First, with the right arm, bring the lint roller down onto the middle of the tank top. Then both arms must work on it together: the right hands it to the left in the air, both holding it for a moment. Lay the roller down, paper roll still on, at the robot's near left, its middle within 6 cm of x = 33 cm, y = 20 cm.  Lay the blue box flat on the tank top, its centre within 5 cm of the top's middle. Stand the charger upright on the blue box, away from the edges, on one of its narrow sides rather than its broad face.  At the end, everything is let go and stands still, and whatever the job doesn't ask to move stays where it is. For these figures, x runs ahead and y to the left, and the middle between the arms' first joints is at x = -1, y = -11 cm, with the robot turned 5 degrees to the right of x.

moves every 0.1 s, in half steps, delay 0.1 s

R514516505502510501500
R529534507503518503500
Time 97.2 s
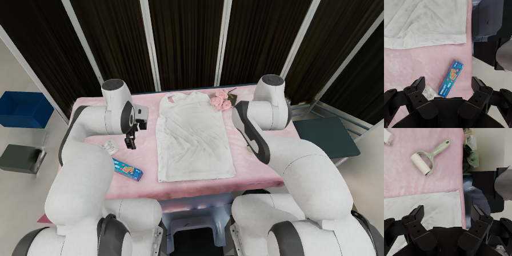C556 R561713378500600499500499400085e563628261 L432714375499600498505498400085e439628258

R560572516504538507500
R586608522502556510500
R608636527501568514500
R614652529500576516500
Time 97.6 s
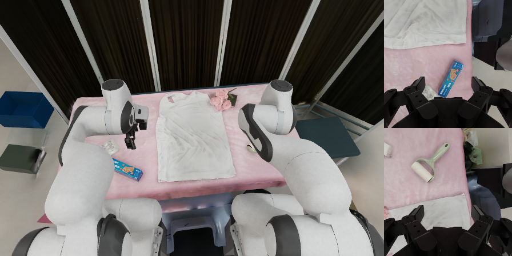C556 R569721381498600503483503402085e562627265 L432714375499600498505498400085e439628258

R617658531500580516500
R616658535500580516500
R612656536501578514500
R610652536503578514500
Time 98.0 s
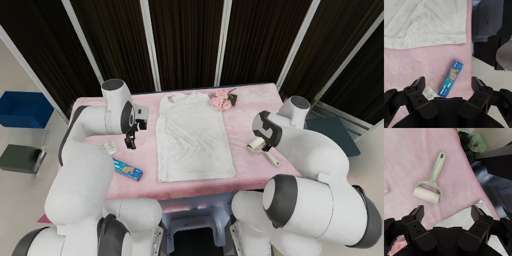C556 R587741385492599509447503415085e563622281 L432714375499600498505498400085e439628258

R592630531500564510500
R576606524500552506500
R549568521497530503500
R525538518499516502500
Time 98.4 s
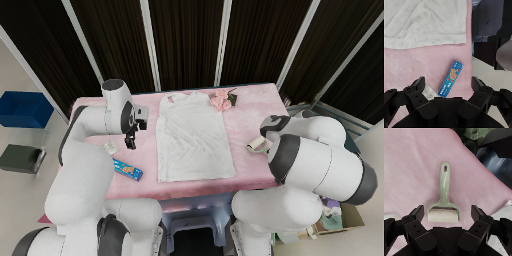C556 R600759388490599514423501436085e568620301 L432714375499600498505498400085e439628258

R510520516499506502500
R503510514
R500508508
R500508506
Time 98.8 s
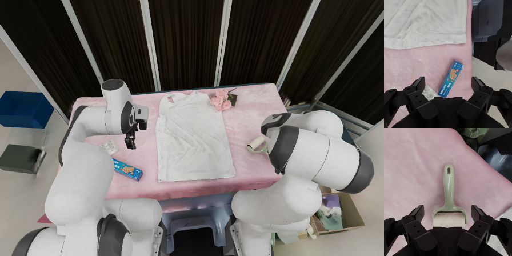C556 R603761390490599514420500440085e570621307 L432714375499600498505498400085e439628258

R501510504
R502508501
R502506501
hold
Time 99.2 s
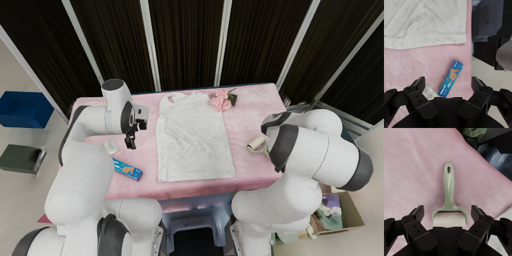C556 R603762390489599513420499440085e570621308 L432714375499600498505498400085e439628258

hold
hold
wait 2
R507512486502500500492
R514526474502500500492
